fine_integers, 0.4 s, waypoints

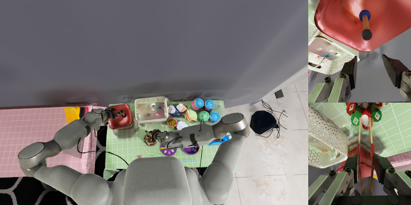R 334 41 180, 31 48 -82, -85 53 0, 27. L 508 260 205, 46 -32 -83, 57 82 0, 41. Camera 69 -4 1486, 36 0 -93, -4 -100 -1
33364,4107,18001,-12488,22567,3894,2699,50849,25957,20467,7665,24469,-2394,4118

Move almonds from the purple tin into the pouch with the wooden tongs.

33386,4219,13290,-12586,22509,3927,1606,50869,25970,20475,7654,24462,-2389,4165
